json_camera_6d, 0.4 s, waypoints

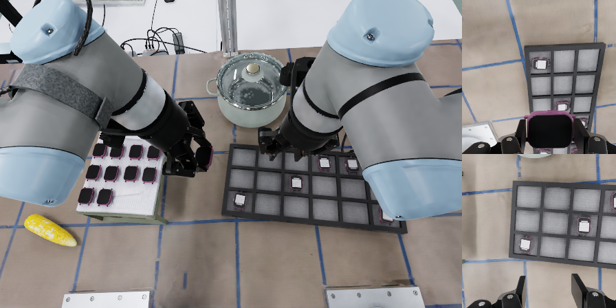R 107 2 507, -8 36 93, 100 4 7, 49. L -56 4 502, 38 40 84, 13 -92 37, 51. Camera 813, -5 -41 -91
{"right": {"position": [0.107, 0.002, 0.507], "rotation": [0.014, -0.934, 0.357, 0.997, 0.042, 0.070], "gripper": 0.049}, "left": {"position": [-0.056, 0.004, 0.502], "rotation": [-0.916, 0.031, 0.400, 0.133, -0.918, 0.375], "gripper": 0.051}}

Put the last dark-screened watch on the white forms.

{"right": {"position": [0.112, 0.002, 0.511], "rotation": [0.012, -0.925, 0.379, 1.000, 0.018, 0.011], "gripper": 0.049}, "left": {"position": [-0.059, 0.004, 0.503], "rotation": [-0.966, 0.007, 0.257, 0.098, -0.914, 0.393], "gripper": 0.019}}
